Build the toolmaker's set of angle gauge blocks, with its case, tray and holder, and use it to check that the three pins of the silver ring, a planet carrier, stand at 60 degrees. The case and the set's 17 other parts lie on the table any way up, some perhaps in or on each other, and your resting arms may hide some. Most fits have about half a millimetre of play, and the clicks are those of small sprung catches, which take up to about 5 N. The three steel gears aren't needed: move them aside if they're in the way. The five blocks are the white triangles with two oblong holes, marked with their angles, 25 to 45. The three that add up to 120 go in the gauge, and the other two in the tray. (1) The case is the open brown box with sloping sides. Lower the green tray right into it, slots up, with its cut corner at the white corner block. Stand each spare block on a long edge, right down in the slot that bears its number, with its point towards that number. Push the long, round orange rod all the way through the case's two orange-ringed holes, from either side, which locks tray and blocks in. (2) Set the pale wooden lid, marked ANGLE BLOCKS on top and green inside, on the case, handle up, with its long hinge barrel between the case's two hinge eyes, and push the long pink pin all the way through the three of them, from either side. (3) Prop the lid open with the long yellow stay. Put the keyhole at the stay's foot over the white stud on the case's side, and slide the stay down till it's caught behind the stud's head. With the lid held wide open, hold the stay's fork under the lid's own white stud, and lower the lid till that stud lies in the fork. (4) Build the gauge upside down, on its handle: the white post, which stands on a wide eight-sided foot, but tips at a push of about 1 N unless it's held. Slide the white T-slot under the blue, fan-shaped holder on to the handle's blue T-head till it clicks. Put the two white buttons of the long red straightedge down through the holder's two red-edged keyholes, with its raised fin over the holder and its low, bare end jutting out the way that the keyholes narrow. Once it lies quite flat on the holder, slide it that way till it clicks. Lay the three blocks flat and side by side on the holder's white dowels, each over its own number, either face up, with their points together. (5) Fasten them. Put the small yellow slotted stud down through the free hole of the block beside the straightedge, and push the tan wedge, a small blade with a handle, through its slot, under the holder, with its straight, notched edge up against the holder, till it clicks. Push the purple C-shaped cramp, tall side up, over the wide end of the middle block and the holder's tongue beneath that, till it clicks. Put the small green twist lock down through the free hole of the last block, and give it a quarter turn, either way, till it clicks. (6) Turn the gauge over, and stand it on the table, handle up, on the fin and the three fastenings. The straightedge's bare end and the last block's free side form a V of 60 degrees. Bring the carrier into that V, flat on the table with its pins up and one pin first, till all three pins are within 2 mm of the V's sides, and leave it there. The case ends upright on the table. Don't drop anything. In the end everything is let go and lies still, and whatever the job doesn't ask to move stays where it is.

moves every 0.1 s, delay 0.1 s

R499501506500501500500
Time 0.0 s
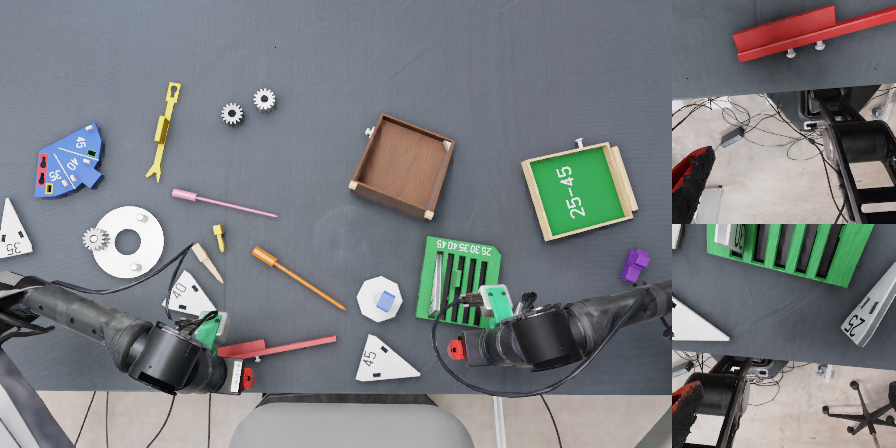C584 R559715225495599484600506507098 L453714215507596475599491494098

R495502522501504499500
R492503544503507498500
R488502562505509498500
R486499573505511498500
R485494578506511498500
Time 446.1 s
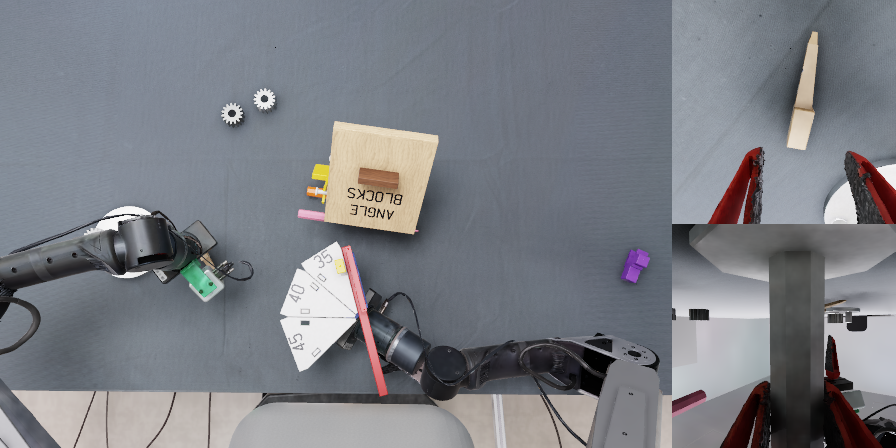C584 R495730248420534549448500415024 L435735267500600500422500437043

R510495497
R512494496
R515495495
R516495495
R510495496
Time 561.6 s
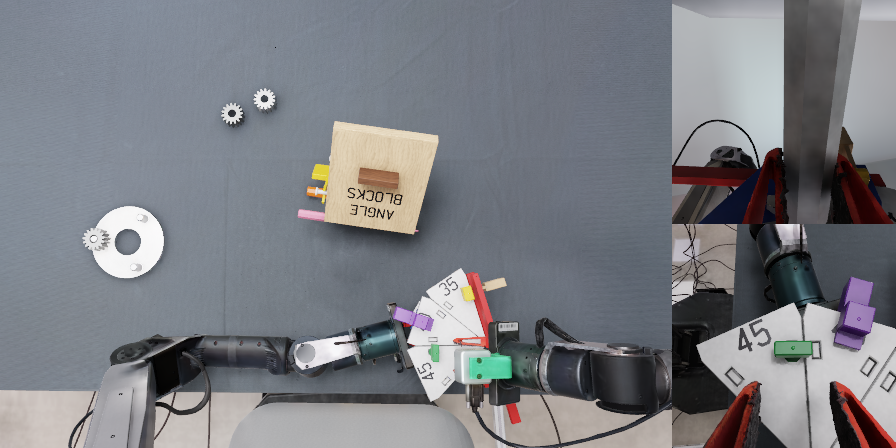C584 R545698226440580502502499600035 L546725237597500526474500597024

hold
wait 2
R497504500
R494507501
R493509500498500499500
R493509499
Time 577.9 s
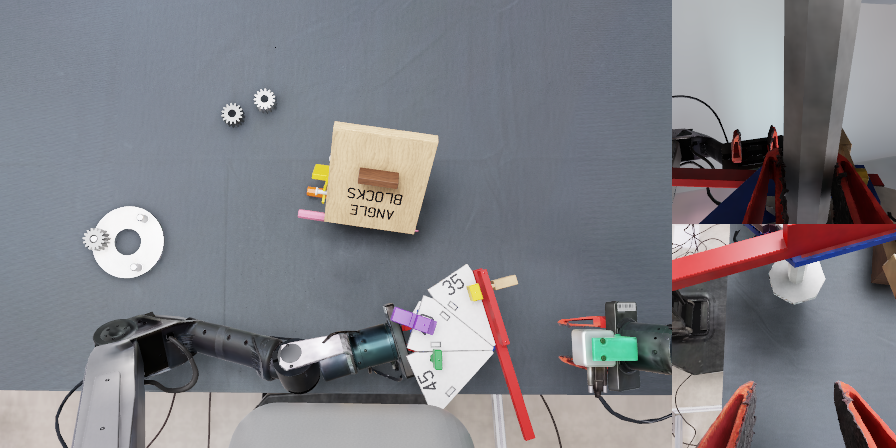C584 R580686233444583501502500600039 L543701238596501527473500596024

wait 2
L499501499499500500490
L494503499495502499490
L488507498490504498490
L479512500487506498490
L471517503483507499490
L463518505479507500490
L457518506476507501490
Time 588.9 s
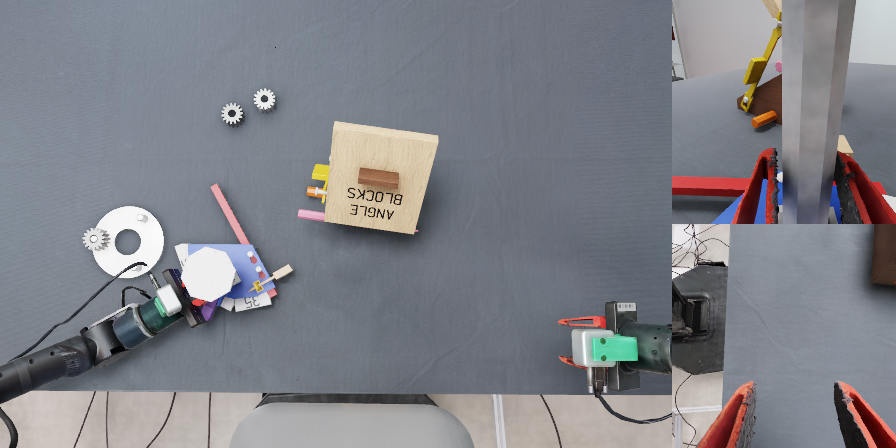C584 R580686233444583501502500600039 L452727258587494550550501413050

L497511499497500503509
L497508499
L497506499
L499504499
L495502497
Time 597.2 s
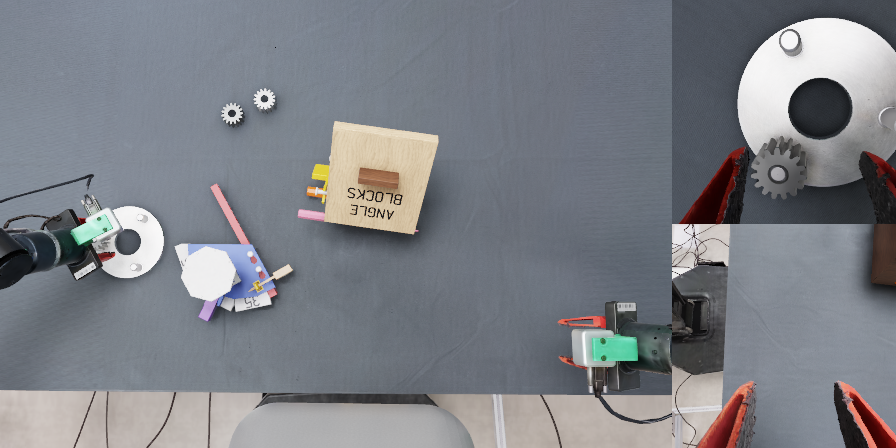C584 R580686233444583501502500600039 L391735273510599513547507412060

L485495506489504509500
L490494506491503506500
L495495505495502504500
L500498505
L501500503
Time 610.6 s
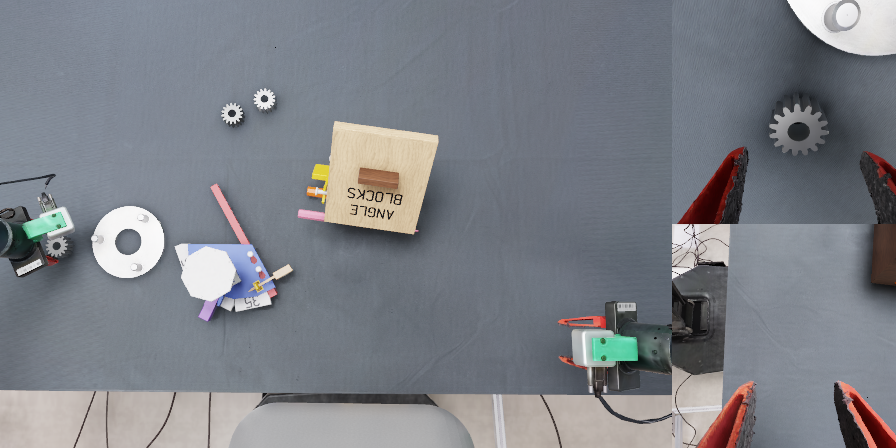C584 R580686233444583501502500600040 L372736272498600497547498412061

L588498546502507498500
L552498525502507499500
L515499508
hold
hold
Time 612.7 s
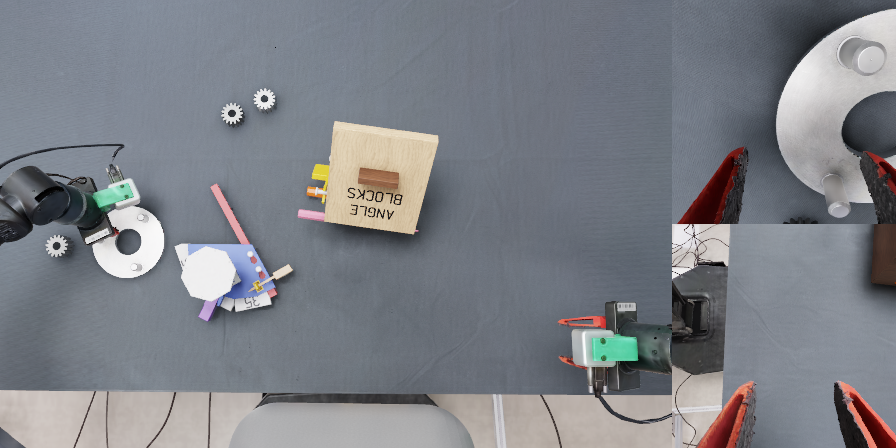C584 R580686233444583501502500600040 L392742284499600499543500410061

L503505500
L503505501
L503505501
L502504500
L502504500
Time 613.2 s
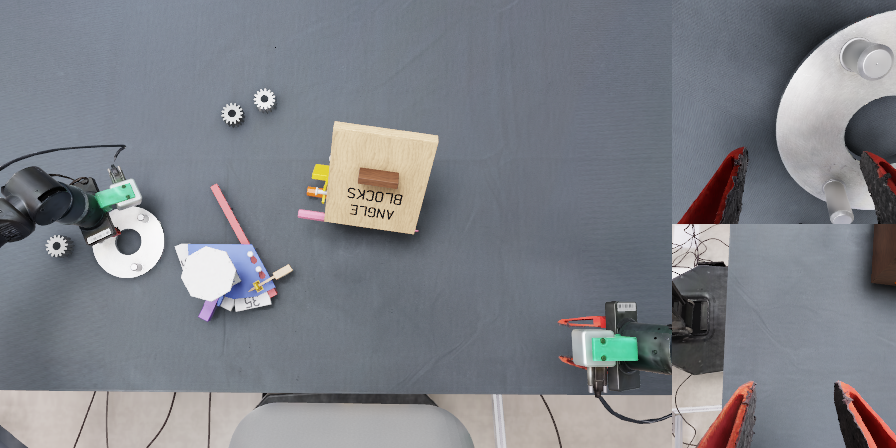C584 R580686233444583501502500600040 L392743284499600499543500410061

L502504500
L502504500
L502505501
L502505501
L503505500
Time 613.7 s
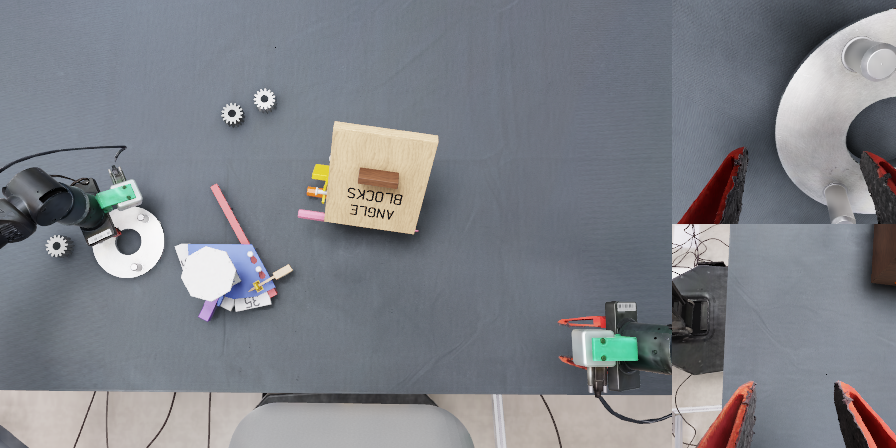C584 R580686233444583501502500600040 L392744284499600499543500410061

L503505500
L502504500
L502503500
L502502501
L502502501
L502502501
L502501500
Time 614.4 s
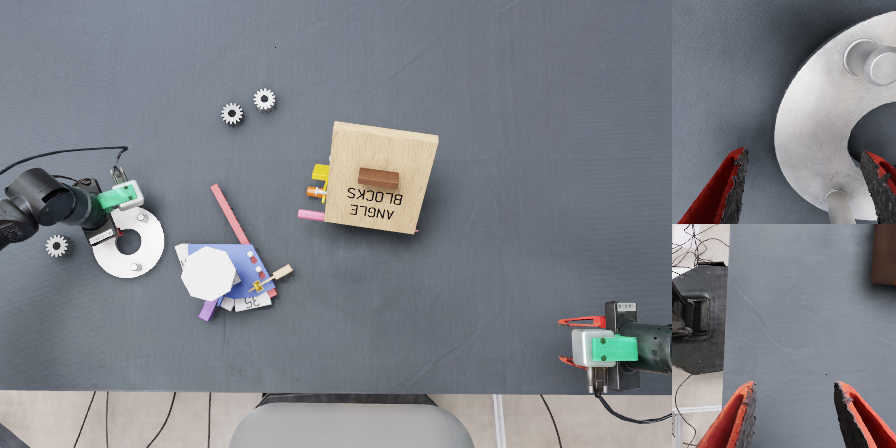C584 R580686233444583501502500600040 L392745284499600499542500409061

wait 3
L501502500
L502503499
L503504499
L503503499
L503502499
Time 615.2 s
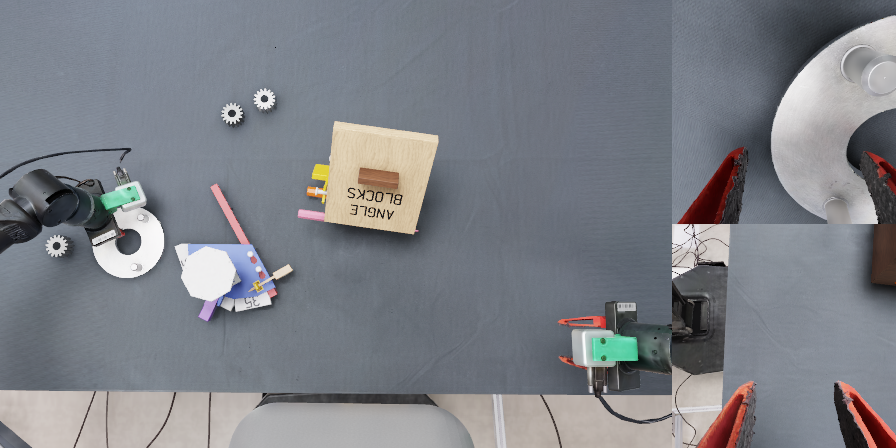C584 R580686233444583501502500600040 L393747284499600500541500409061

L501502500
L500503500
L501502500
L500502500
L500503500
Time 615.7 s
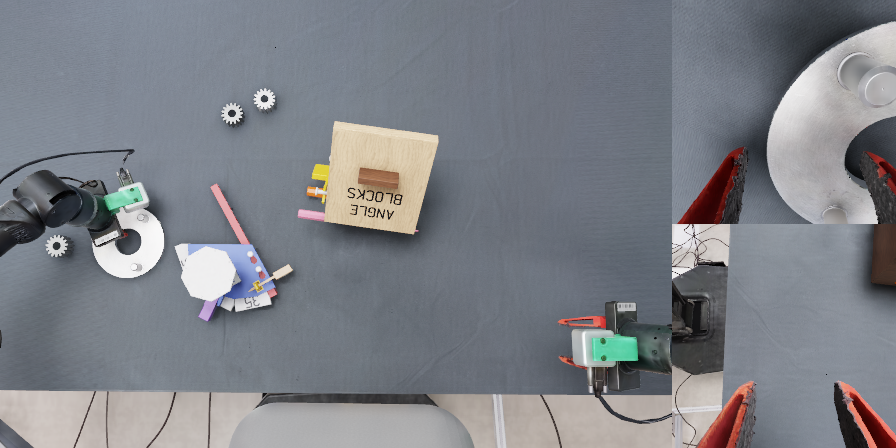C584 R580686233444583501502500600040 L394748284500600500541500409061

L499503500
L500503499
L499502500
L500502500
L500502500500499500460
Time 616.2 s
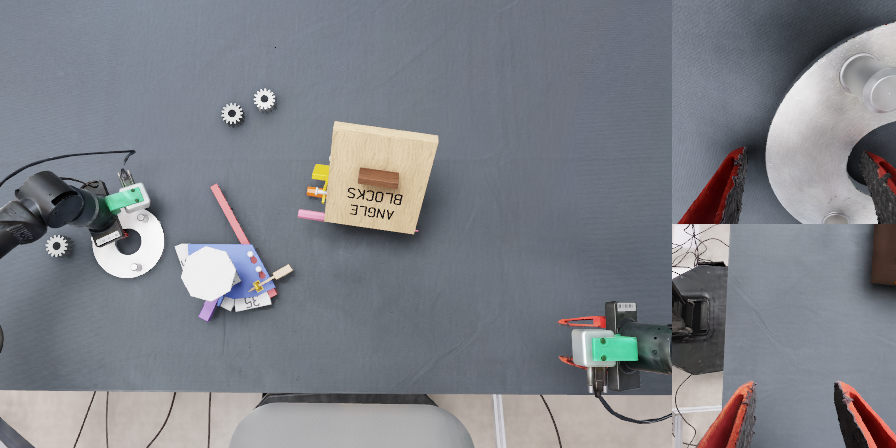C584 R580686233444583501502500600040 L394749284499600500541500409061

L500501500500500500460
L499500500500500500460
L499500500500499500460
L499500500500499500460
L499500500500500500460
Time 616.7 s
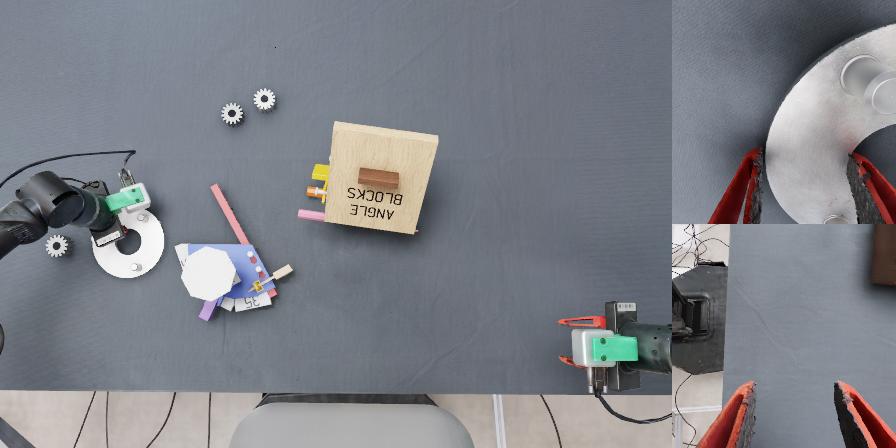C584 R580686233444583501502500600040 L394749284499600500541500409044

L499497500
L499494500
L499495500
L500497499
L500498499
L500498499
L500498499
L500498499
L500498499
L499498500
L499498500
L499498501
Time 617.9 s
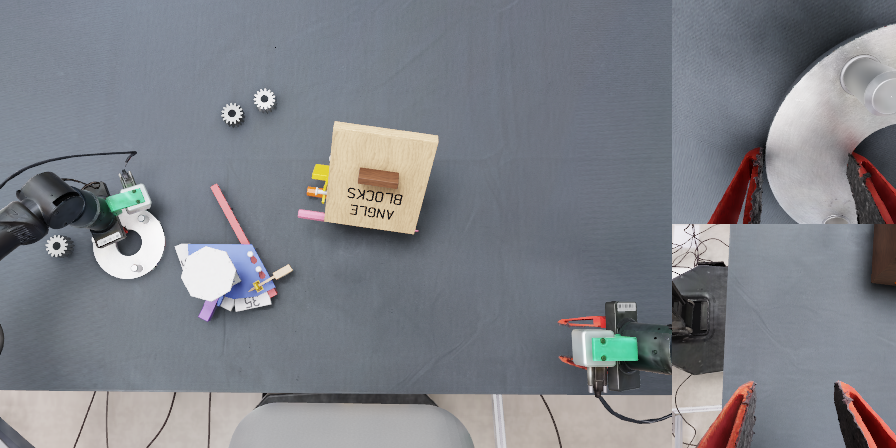C584 R580686233444583501502500600040 L394749283499600499541500409044

hold
hold
hold
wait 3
L500499506500495499490
L501499512501490499490
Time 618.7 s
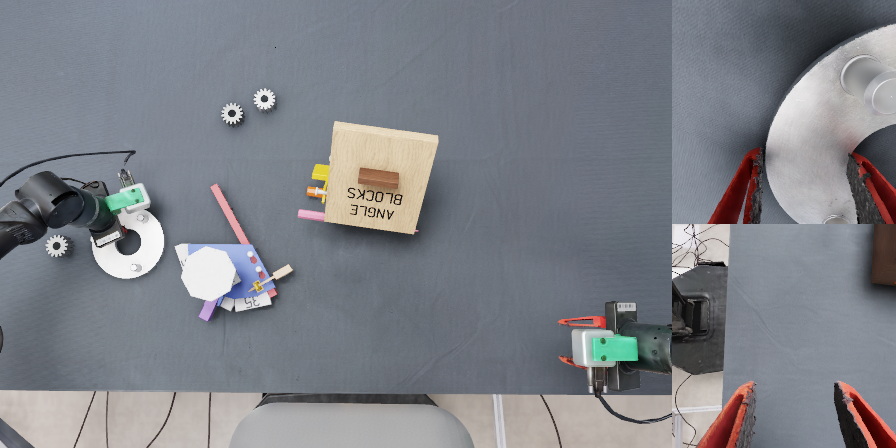C584 R580686233444583501502500600040 L394748283500600499543499410044

L502498517502489499490
L505499513502494499490
L507499513501492499490
L507500515500488500490
L507499516500489500490
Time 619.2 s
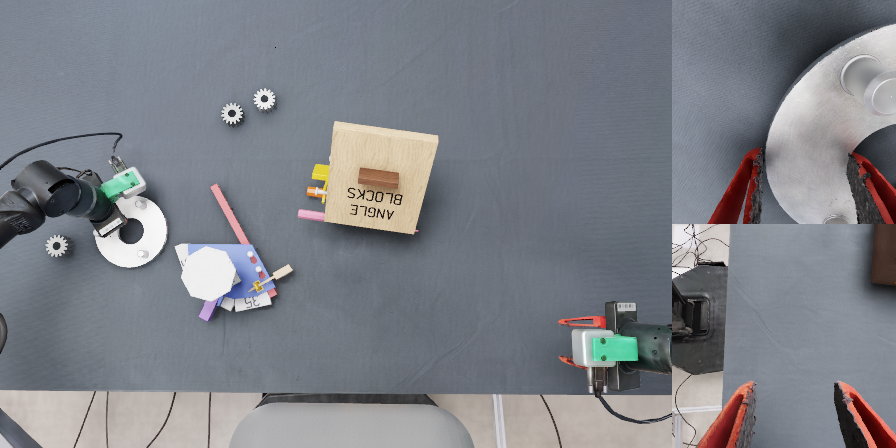C584 R580686233444583501502500600040 L393748288500600500558500419044

L512500514500490500490
L514500513501488500490
L513500511501490500490
L514500509501491500490
L515500507501490500490
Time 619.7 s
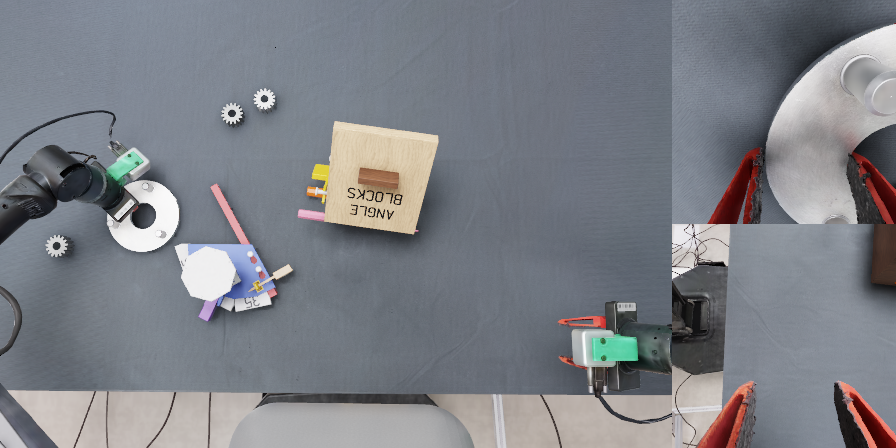C584 R580686233444583501502500600040 L398748294500600500576500435044

L517500507501490500490
L512500505501495500490
L514500503500497500490
L516500501500496500490
L519501500501496500490
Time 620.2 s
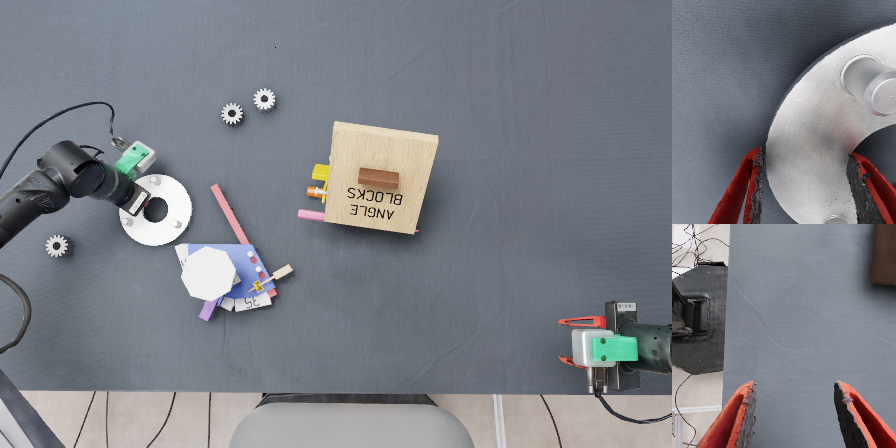C584 R580686233444583501502500600040 L403748294499600500585501447044

L521501500501496499490
L515502499
L514502498
L515502497
L516502498
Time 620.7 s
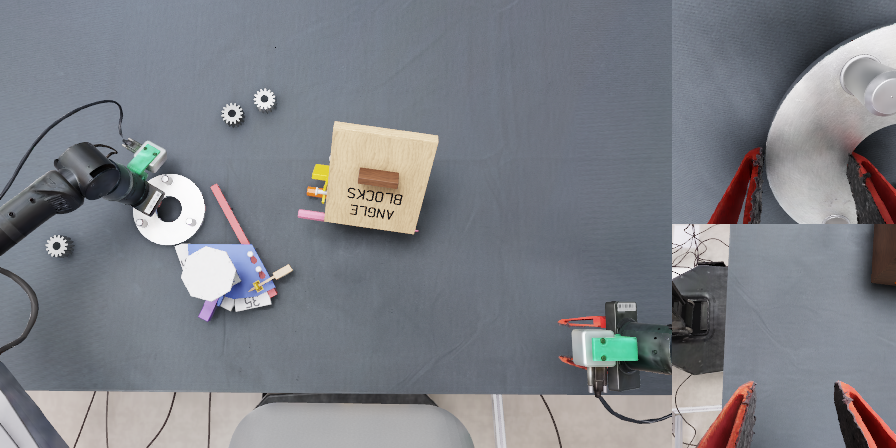C584 R580686233444583501502500600040 L409748294500600501587501451044

L516503498
L516503497
L516502497
L513502498
L511502498
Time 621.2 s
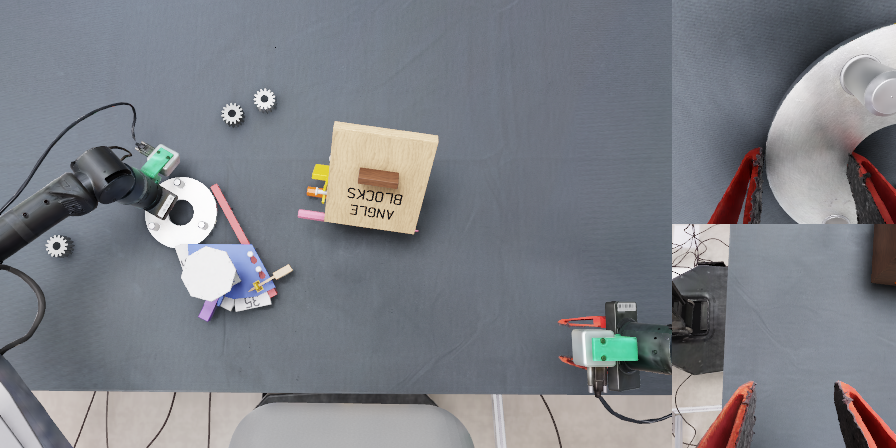C584 R580686233444583501502500600040 L414748292500600500587500450044

L510502497
L511502497
L512502497
L511502497
L510502497
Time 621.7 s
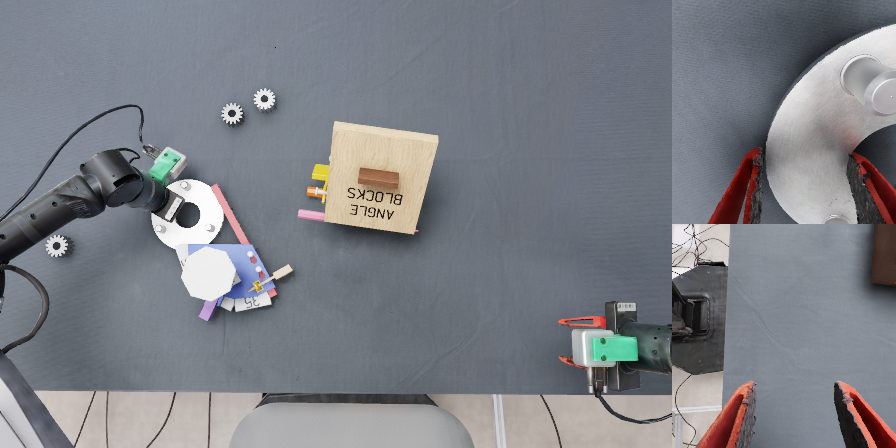C584 R580686233444583501502500600040 L417748291500600501587500450044

L508502498
L508502499
L508502499
L509502498
L509502498
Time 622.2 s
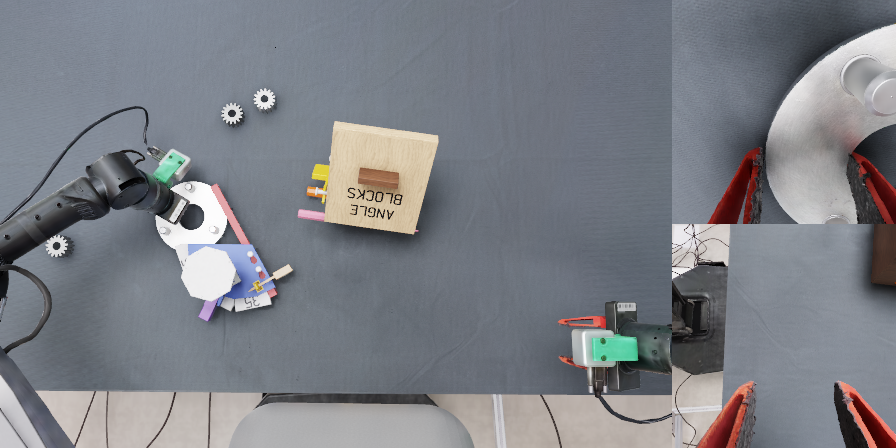C584 R580686233444583501502500600040 L419748290500600501587501450044

L508501498
L507501499
L507501499
L507502499
L507502498
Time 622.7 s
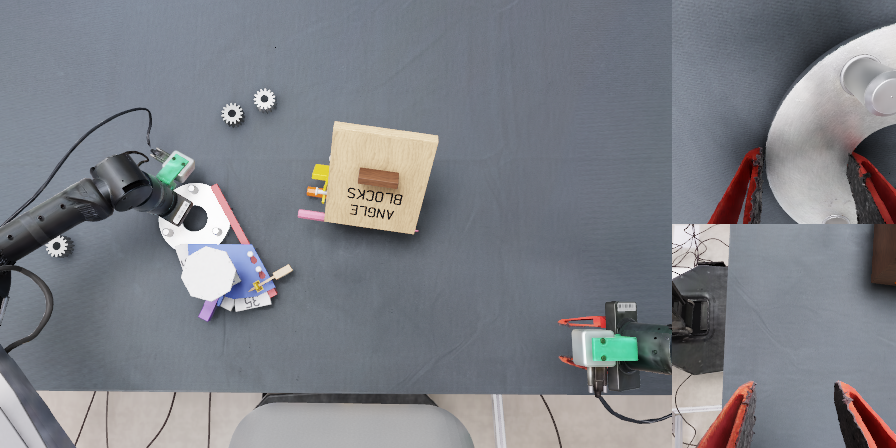C584 R580686233444583501502500600040 L420748290500600501587500450044

L507502498
L507502499
L507502499
L507501499
L507501499
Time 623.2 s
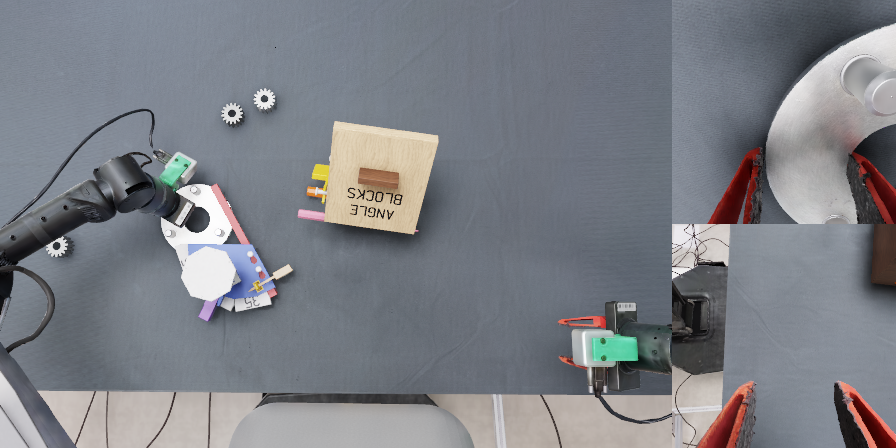C584 R580686233444583501502500600040 L422749289500600501587500450044

L507502499
L507502499
L506501499
L505501499
L505501500
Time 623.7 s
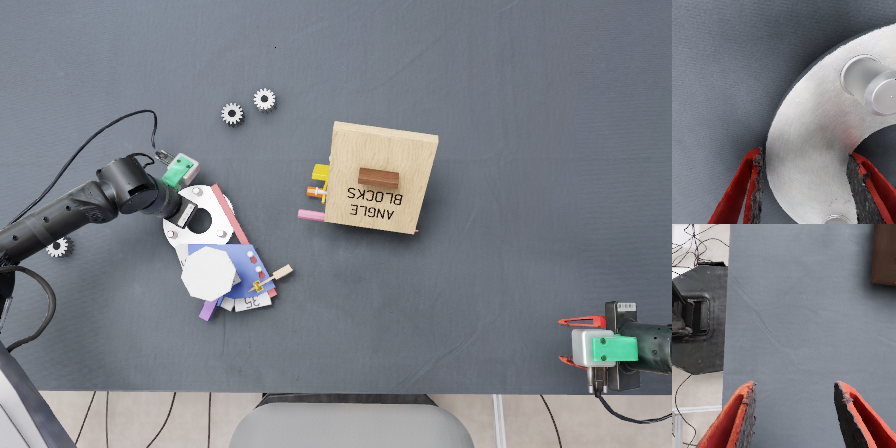C584 R580686233444583501502500600040 L422749289500600501587500450044

L505501500
L504502500
L504501500
L502501500
hold
hold
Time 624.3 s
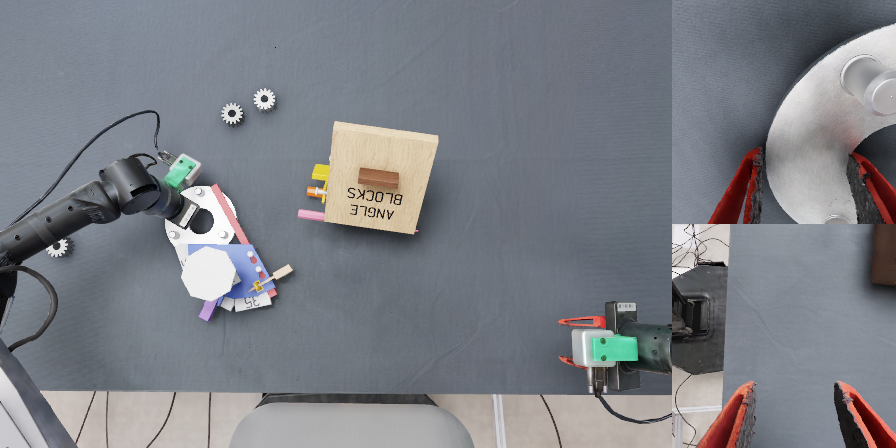C584 R580686233444583501502500600040 L423749288500600501586500450044

hold
L502500499
L505500498
L505500498
L506501498
L505500498
L504500497
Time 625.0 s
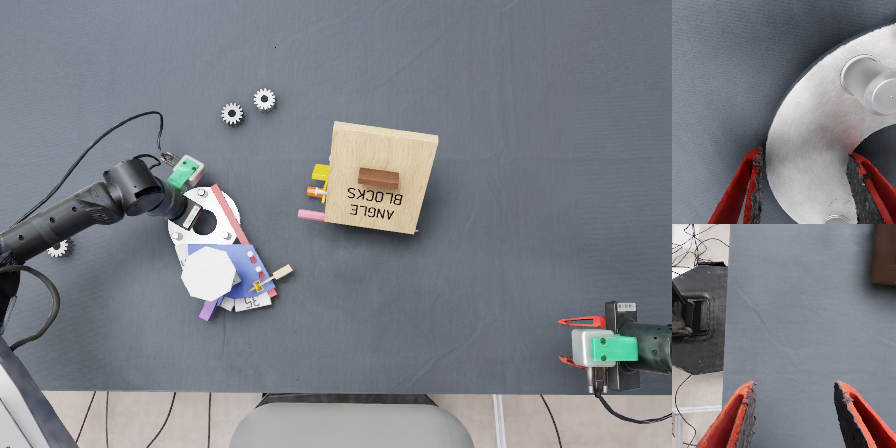C584 R580686233444583501502500600040 L425749288500600501586501450044

L505501497
L504501498
L505500498
L503500498
L504500499
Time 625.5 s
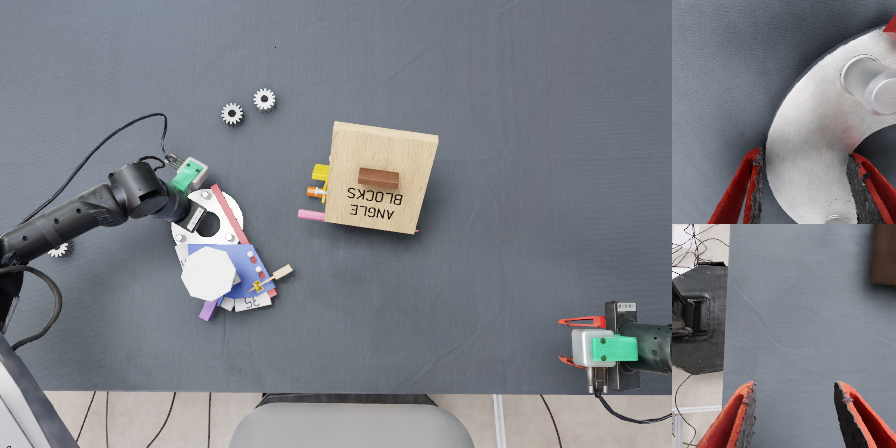C584 R580686233444583501502500600040 L427749287500600501586500450044

L503500499
L504501499
L504501498501499500490
L503500498
L503501498
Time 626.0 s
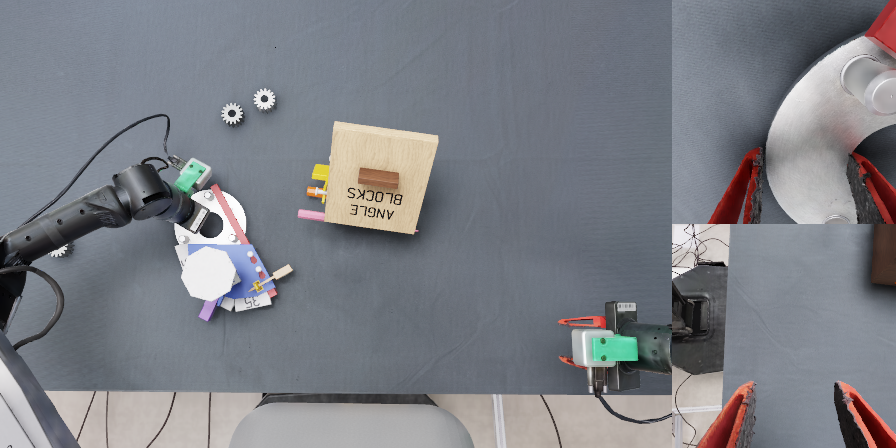C584 R580686233444583501502500600040 L428749286500600501587501450044

L502501498
L502501498
L503501498
L503501498
L503501497
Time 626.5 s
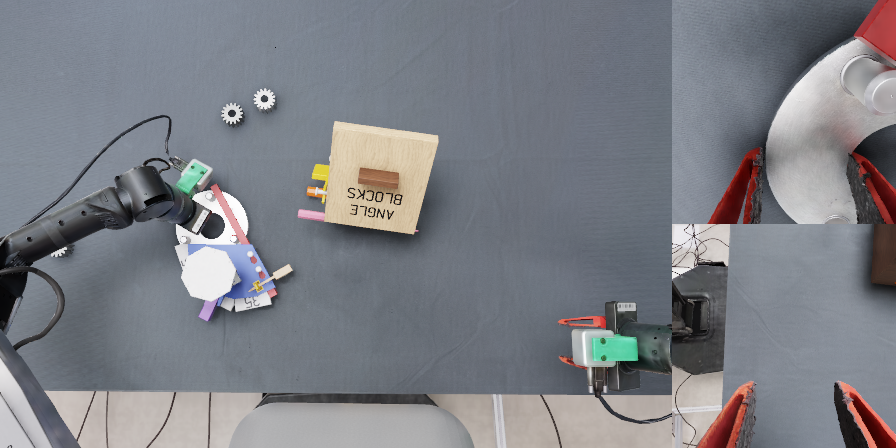C584 R580686233444583501502500600040 L428749286499600502587501451044

L504501497
L505501497
L505502497
L505502497
L505502497
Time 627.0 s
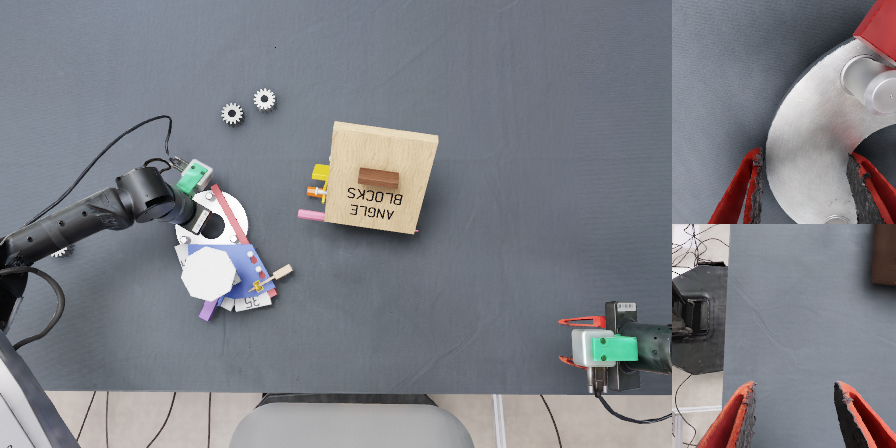C584 R580686233444583501502500600040 L428748286499600502587502451044

L505502497
L505502497
L505502497
L505502497
L505501498
L504500499
L502500499
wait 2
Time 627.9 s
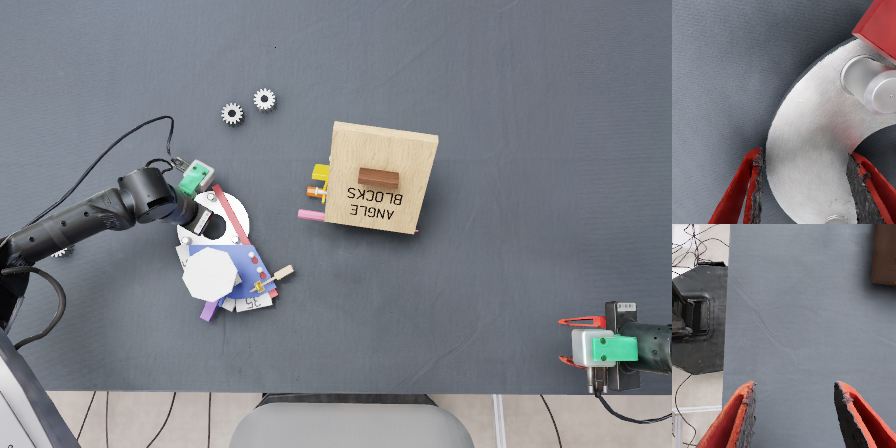C584 R580686233444583501502500600040 L430749286500600502587501450043

hold
hold
L501500499
L502500499
L501500499
L501501499
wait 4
L500500500500500501514
L500500500500500501510
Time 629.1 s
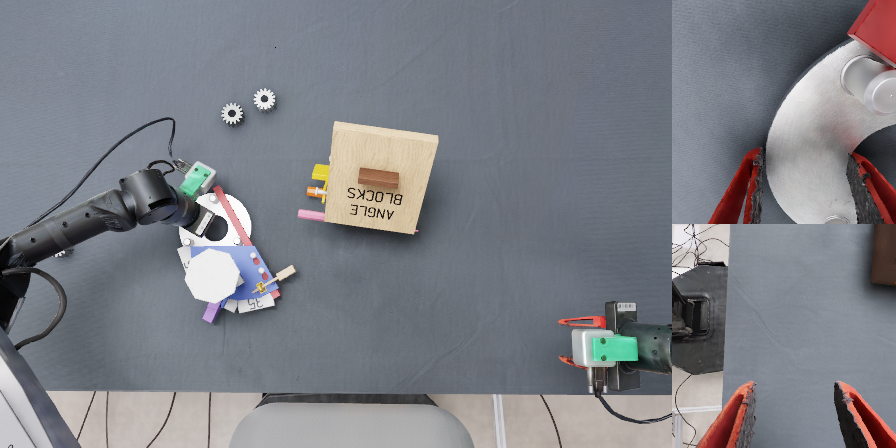C584 R580686233444583501502500600040 L430749285500600502587501451044

L500500501500501500507
L494500501
L494500501
L495500501
L496495501
L496491501501499501500
L496488501
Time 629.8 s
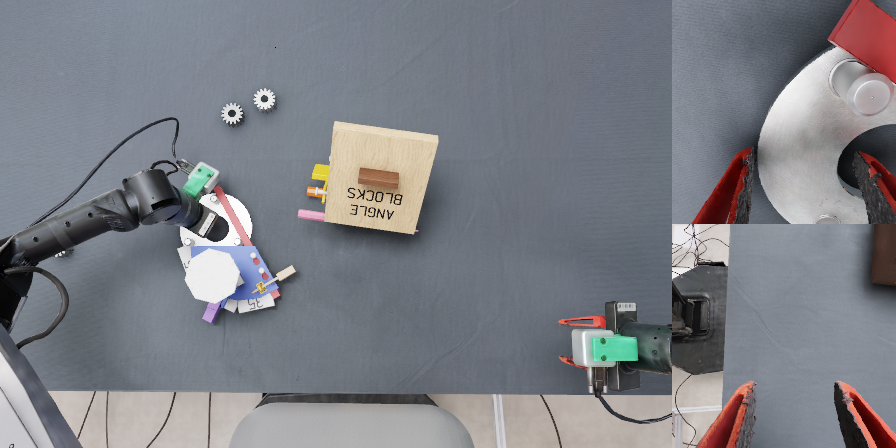C584 R580686233444583501502500600040 L432748285501600502587500450053

L496488501
L495486500
L495484500
L495486501
L496486501
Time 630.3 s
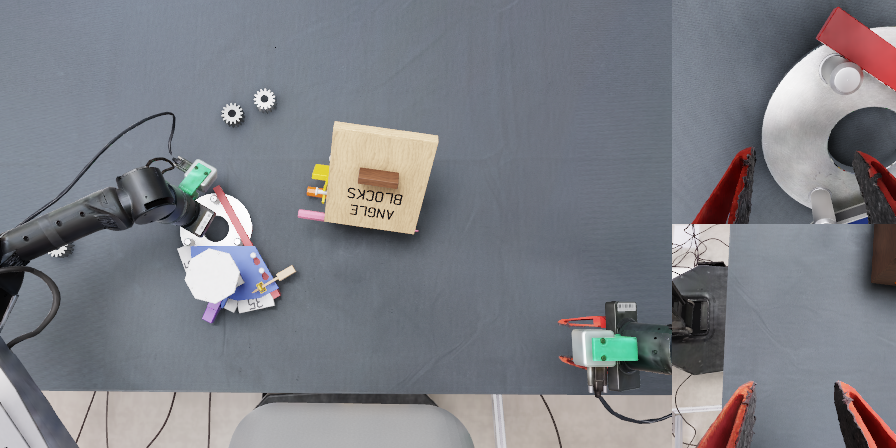C584 R580686233444583501502500600040 L432742285501600502587500450053

L496485500
L496487500
L494487501500499501528
L494485501500499501528
L494483502500500501515
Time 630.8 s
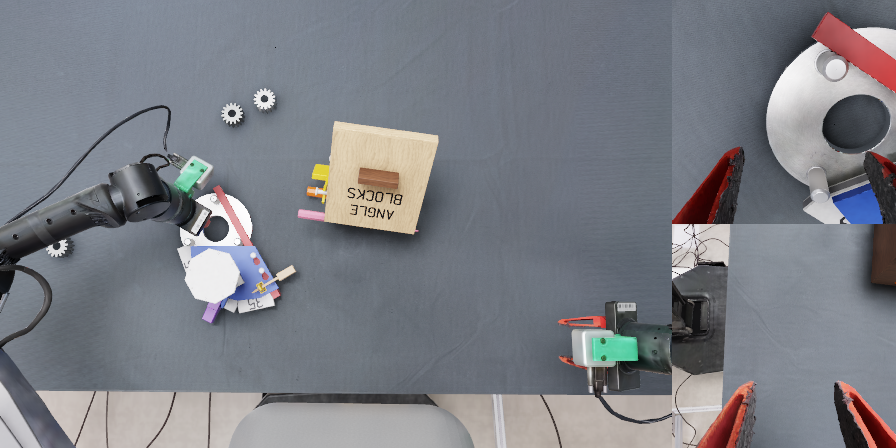C584 R580686233444583501502500600040 L432736285501600502587500450078

L494483502
L494483502
L495489501
L495489501
L494487500
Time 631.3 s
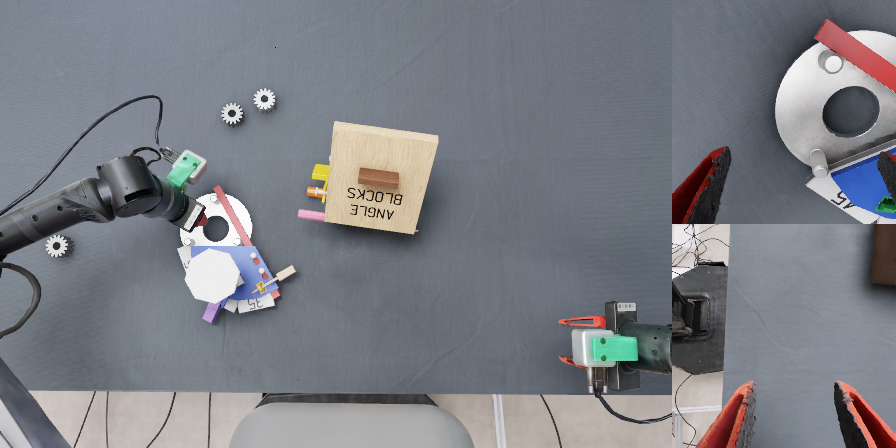C584 R580686233444583501502500600040 L431730285501600501587500450080

L494483501
L494482502
L494483502
L495489502
L495495501
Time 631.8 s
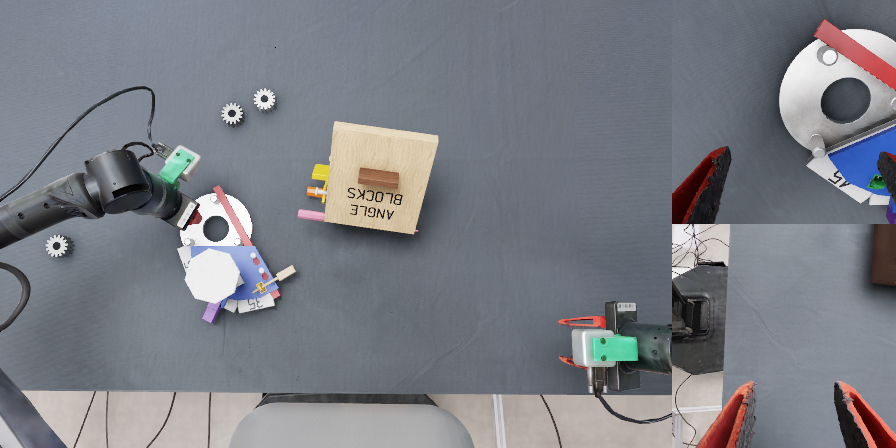C584 R580686233444583501502500600040 L430723286501600502587500451080

L496498499
L496499499
L496499499
L496499500
L497499500
hold
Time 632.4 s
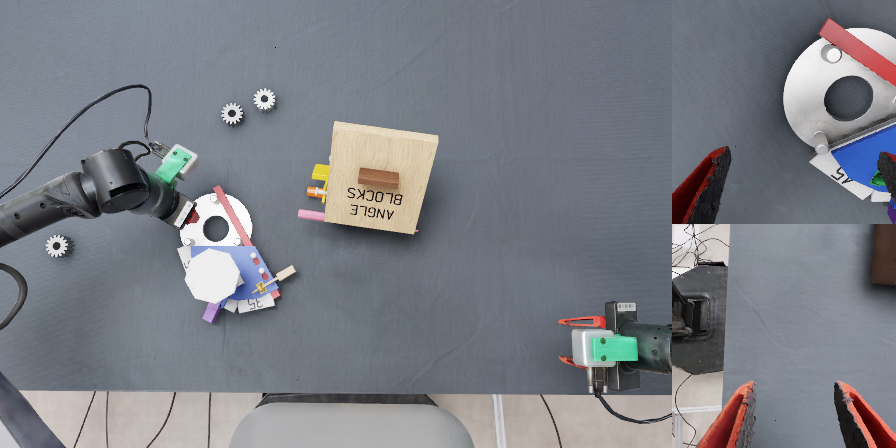C584 R580686233444583501502500600040 L429722286500600502587501451080

hold
hold
hold
hold
hold
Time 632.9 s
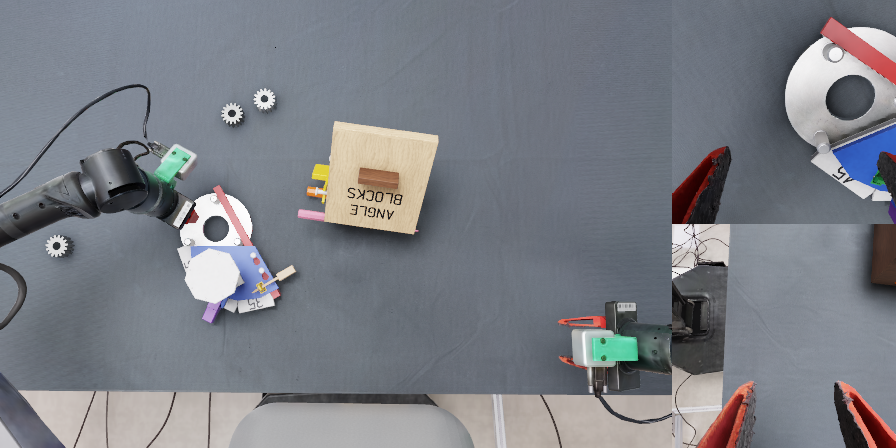C584 R580686233444583501502500600040 L429722286500600502587501451080

hold
hold
hold
hold
hold
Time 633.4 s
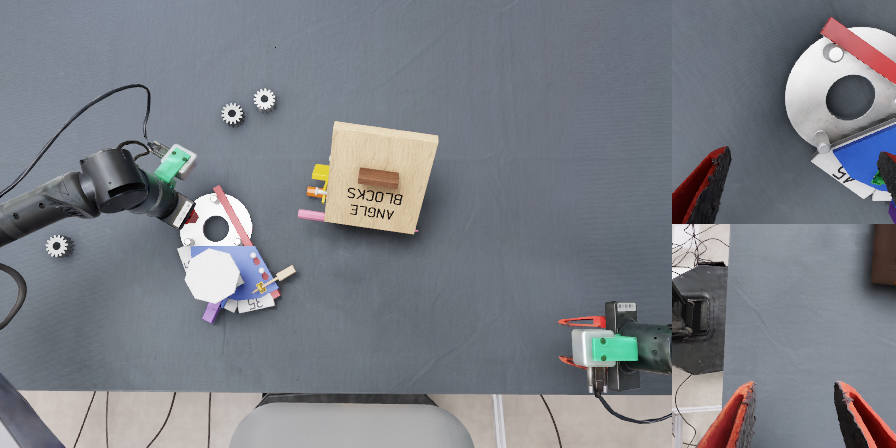C584 R580686233444583501502500600040 L429722286500600502587501451080

hold
hold
hold
hold
hold
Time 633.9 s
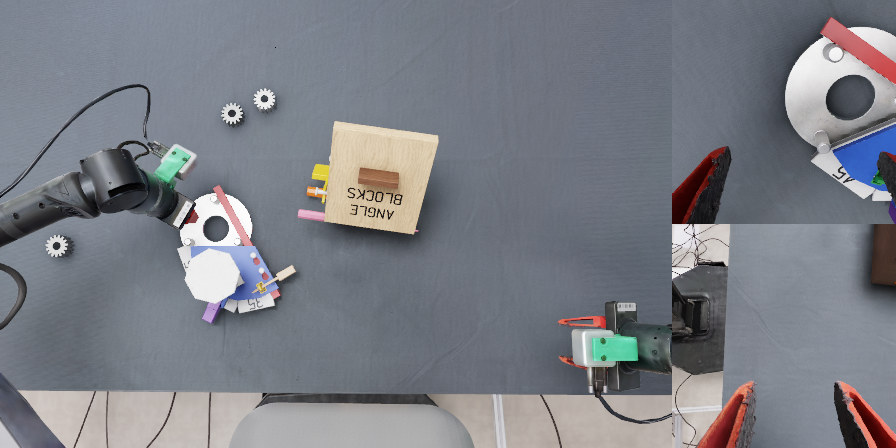C584 R580686233444583501502500600040 L429722286500600502587501451080

done
